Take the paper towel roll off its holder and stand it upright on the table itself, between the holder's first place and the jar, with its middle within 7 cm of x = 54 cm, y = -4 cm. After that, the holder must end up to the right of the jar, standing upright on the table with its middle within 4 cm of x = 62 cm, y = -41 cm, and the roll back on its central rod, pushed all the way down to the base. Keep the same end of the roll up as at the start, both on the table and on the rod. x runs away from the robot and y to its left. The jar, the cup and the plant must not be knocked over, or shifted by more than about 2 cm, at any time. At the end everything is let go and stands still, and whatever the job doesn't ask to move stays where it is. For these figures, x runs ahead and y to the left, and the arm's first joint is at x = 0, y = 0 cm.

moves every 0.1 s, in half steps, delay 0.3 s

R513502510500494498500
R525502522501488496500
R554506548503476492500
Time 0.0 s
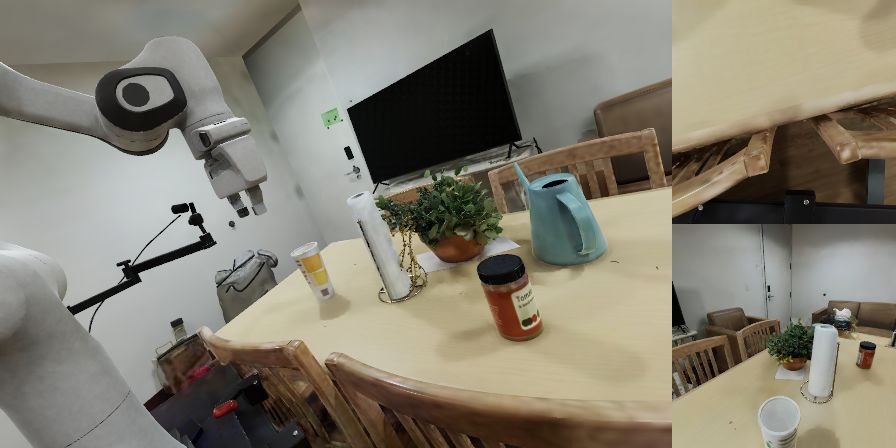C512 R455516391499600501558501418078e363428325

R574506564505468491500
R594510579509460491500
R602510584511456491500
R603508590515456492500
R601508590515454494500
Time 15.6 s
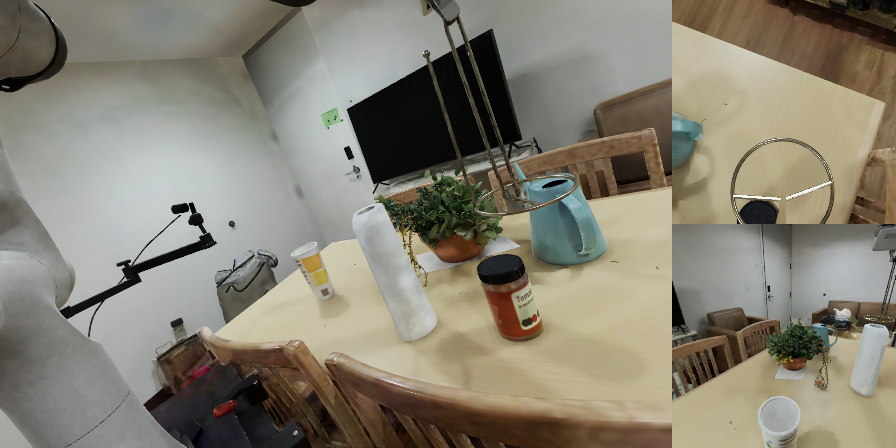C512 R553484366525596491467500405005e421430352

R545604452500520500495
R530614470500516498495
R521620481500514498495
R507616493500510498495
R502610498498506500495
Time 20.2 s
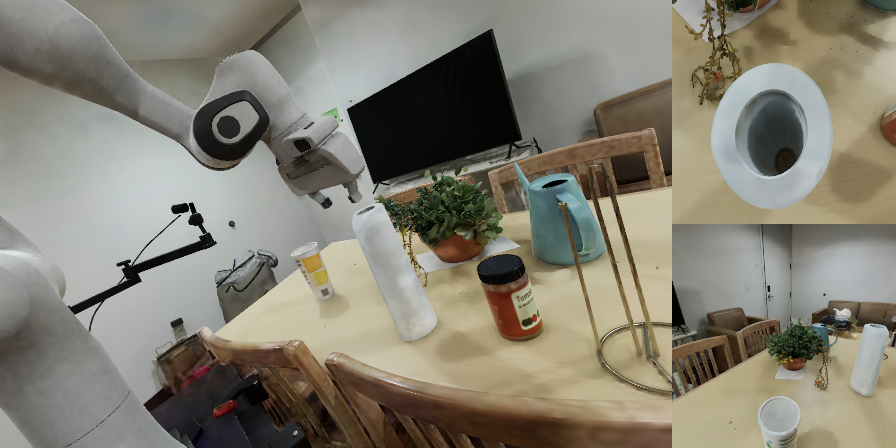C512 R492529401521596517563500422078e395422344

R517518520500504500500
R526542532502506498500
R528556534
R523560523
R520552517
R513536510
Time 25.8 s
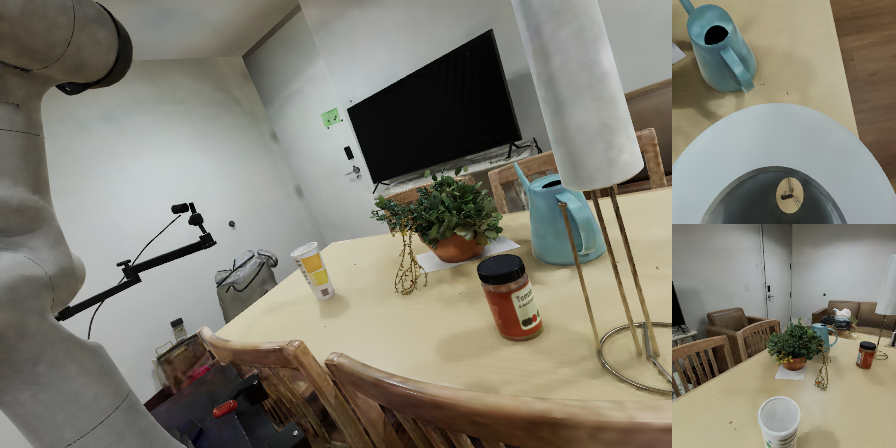C512 R567482348519596518567501426063e437439349

R500572502
R500600500
R502618500
R502628500
R502626500
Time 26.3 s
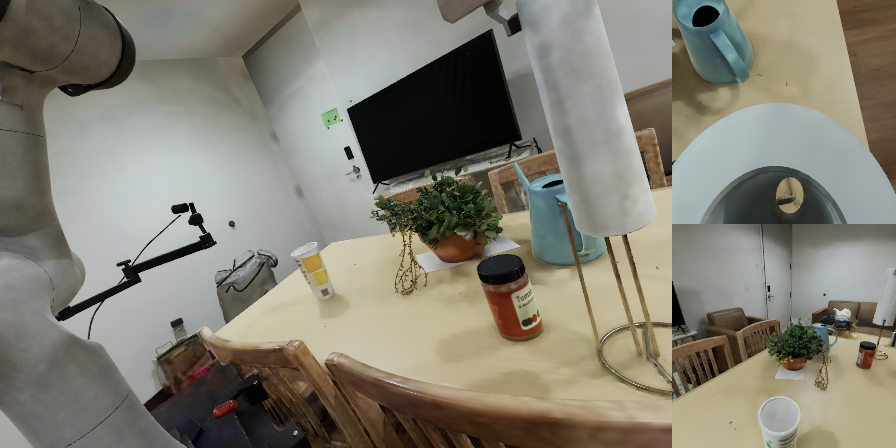C512 R567498348519596518567501426063e439440350

R502614500
R502608500
R502582500
R502564500
R502538500
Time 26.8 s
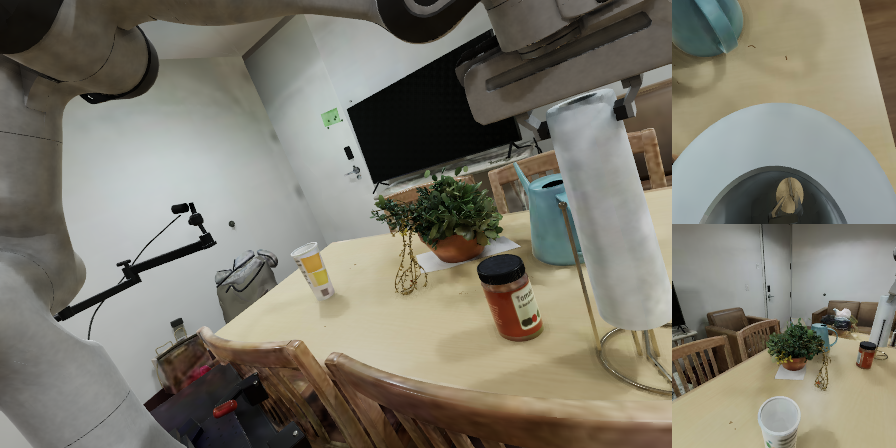C512 R567530348519596518567501426063e444445352

R502528500
R502522500
R502522498
R502514498
R500510500
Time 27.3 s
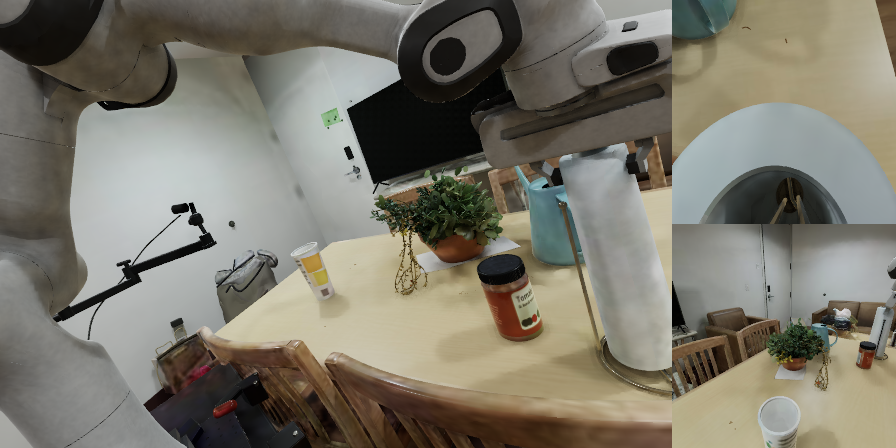C512 R567543348519596518567501426063e448450353

R500510500
R500508500
R500508500
R500508500
R500510500
R500508500
R500508500500500500517
R500508500500500500517
R500508500500500500515
hold
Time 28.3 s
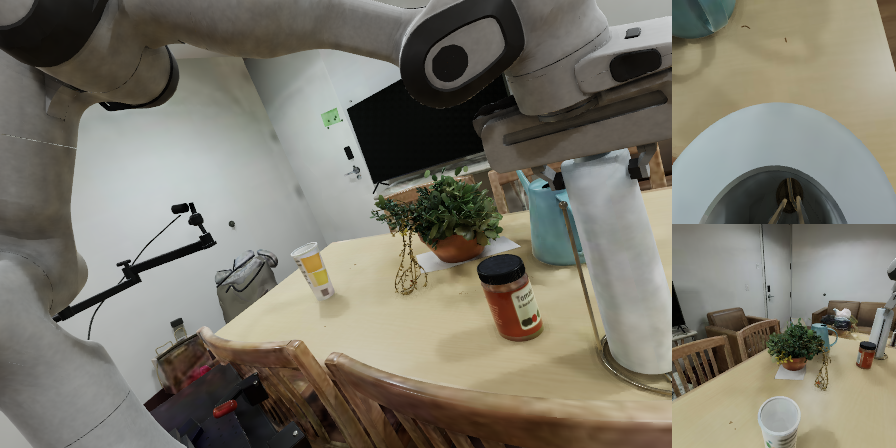C512 R567544348520596519567501426063e449450353

hold
hold
hold
hold
R496484497
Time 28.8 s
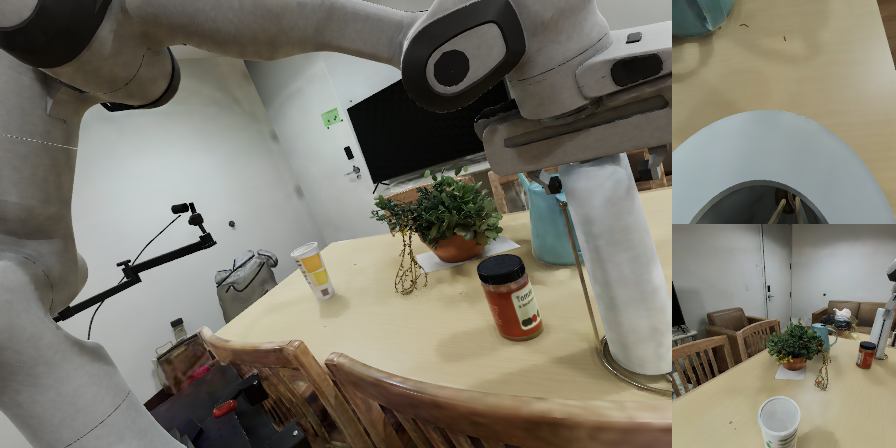C512 R568546348520596519567501426077e448450352

R493468493498500498500
R482434483
R471414476
R462418469
R458436464
R467468473
R478478483
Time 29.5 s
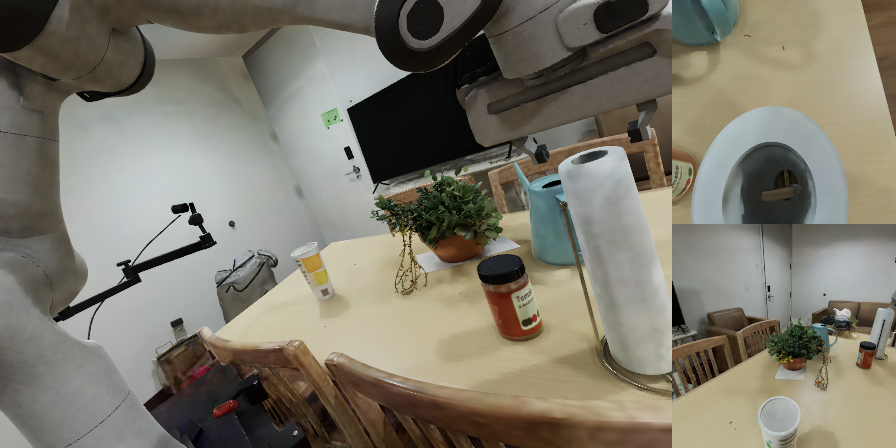C512 R564531344521596519567500426077e442444351

R491492495
R497500496
hold
hold
hold
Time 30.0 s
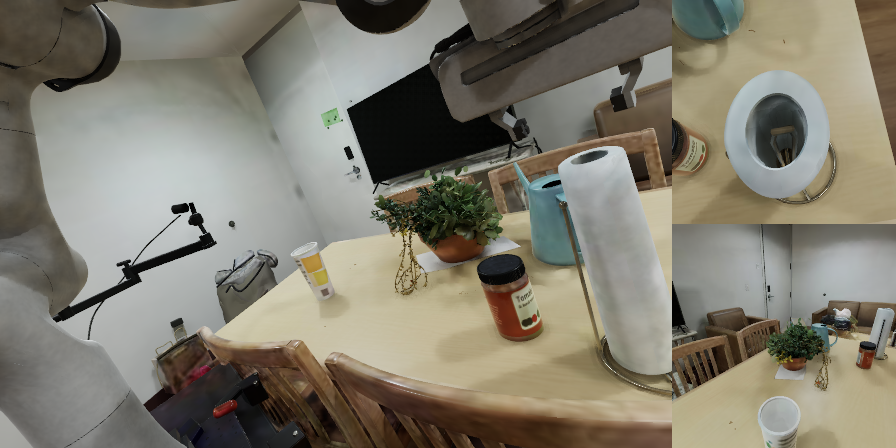C512 R558523339521596518567500426077e435437348

hold
hold
hold
hold
hold
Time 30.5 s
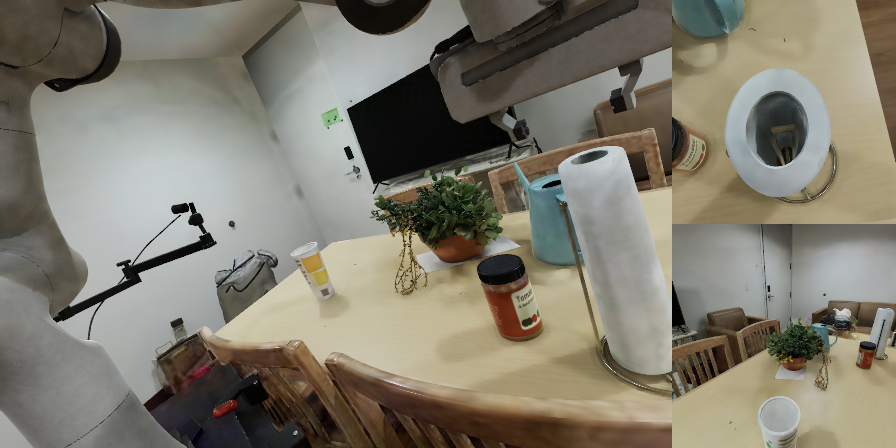C512 R558523339521596518567500426077e435438348

hold
hold
hold
hold
hold
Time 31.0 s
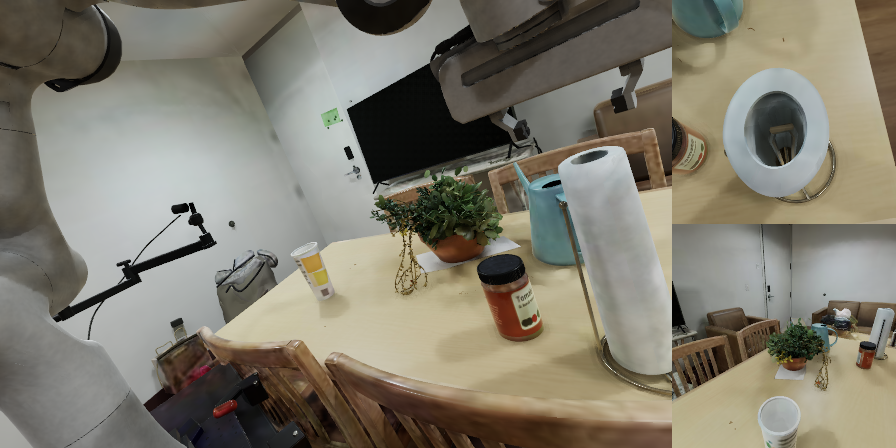C512 R558523339521596518567499426077e435438348

done
